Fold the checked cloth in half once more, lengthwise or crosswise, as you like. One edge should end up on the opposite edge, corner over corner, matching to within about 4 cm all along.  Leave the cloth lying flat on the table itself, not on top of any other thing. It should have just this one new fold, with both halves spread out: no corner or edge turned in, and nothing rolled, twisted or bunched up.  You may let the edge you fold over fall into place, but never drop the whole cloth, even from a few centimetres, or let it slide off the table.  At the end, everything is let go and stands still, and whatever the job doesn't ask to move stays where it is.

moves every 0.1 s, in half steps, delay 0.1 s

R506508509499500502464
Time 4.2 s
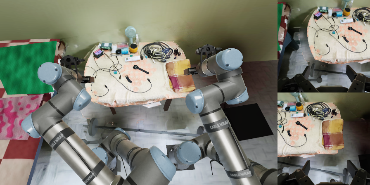C560 R571662377497588548600499508088 L419666367499588548600500503088

R515516517498500507464
R536542545494498516464
R554564569492498525490
R577592596488496534476
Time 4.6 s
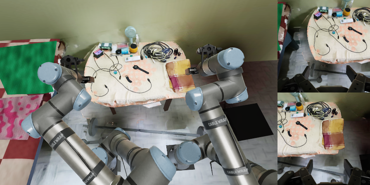C560 R572664379494588547600502508068 L419666367499588548600500503088

R595614619486496543491
R607630632485496547500
R615638638484496551500
R618642642484496551500
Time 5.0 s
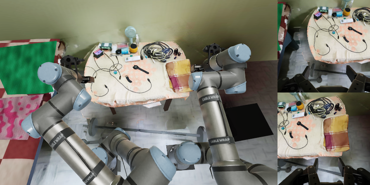C560 R582677392479589541598518509052 L419666367499588548600500503088

R618646642482496554500
R616652642482496554500
R613656641482496554500
R609660640482496554500
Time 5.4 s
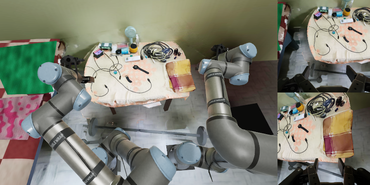C560 R595694409460585533591540509052 L419666367499588548600500503088

R604666637482496554500
R595672633482496554500
R588680629482496554500
R572682616482496552500
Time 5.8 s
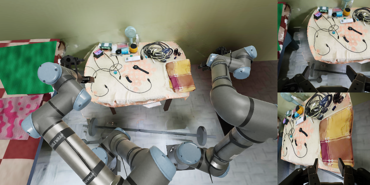C560 R608714426441576526580560507052 L419666367499588548600500503088

R557682605483496549500
R535666582486498543500
R517650562486498536500
R503616538490498527500
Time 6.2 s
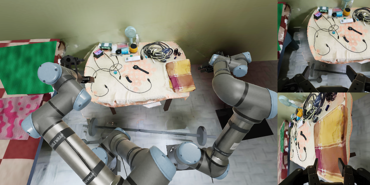C560 R615735439426564519566575503052 L419666367499588548600500503088

R496588524493498520500
R495556512495500514500
R496534507498500507500
R497518503
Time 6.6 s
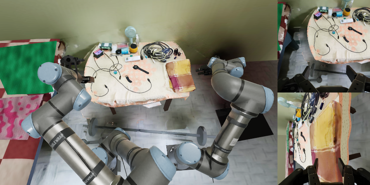C560 R615746442420558517558581501052 L419666367499588548600500503088

R499508502
R500504502
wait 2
R495510505
R490518511
R480532517
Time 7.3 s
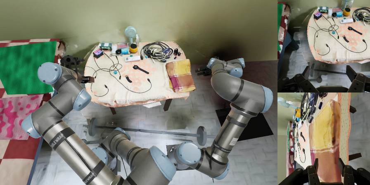C560 R614748443420557517558582500052 L419666367499588548600500503088

R469546524
R461550524
R456550523
R459538516
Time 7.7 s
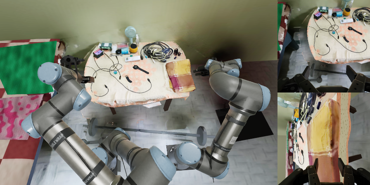C560 R611752445420557517558582500052 L419666367499588548600500503088

R466528511
R481522505500500502492
R495520503500500502492
R504518501500500502474
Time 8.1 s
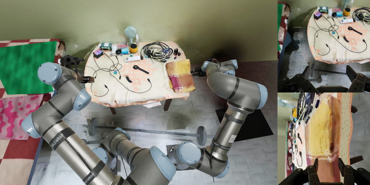C560 R608756447420557517558582500052 L419666367499588548600500503088

R508518500500500500474
R508516500500500500460
R506514500500500500460
R504512499500500500467
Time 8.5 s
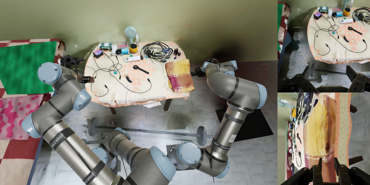C560 R608758447419556517557582500029 L419666367499588548600500503088

R502510500500500500474
R502506500500500500485
R500504500500500500491
R500504500500500500491
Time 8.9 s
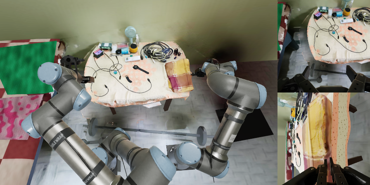C560 R608759447419556517557582500009 L419666367499588548600500503088

R500502500500500500491
hold
R500496500499500494491
R500492500500500490491
R498476500500500475491
R494458500501500461491
R486436501500500440491
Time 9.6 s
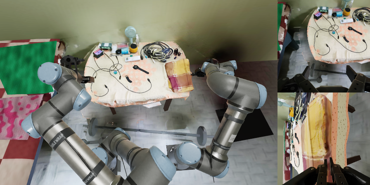C560 R608759447422560517561579500009 L419666367499588548600500503088

R480420501502500423491
R469412501501500411491
R463406501503500404491
R453408501504500400491
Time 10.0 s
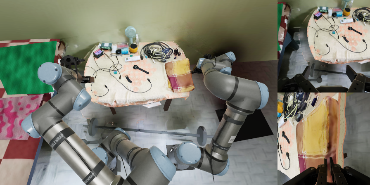C560 R605751446442580515581559500009 L419666367499588548600500503088

R447410501504502398491
R436416501503502396491
R431420503505502394491
R422428503504500392491
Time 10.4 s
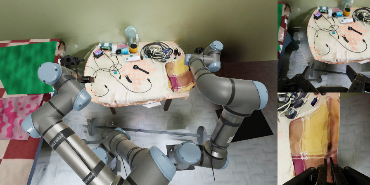C560 R600742446475596515597525501009 L419666367499588548600500503088

R416434502504500390491
R408446502504500390491
R403454499504498392491
R399470500505498396491
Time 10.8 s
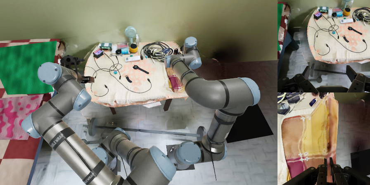C560 R589735446525596515597475501009 L419666367499588548600500503088

R395484501505498402491
R398506503504498408491
R400526502504498415491
R406540505504496423491
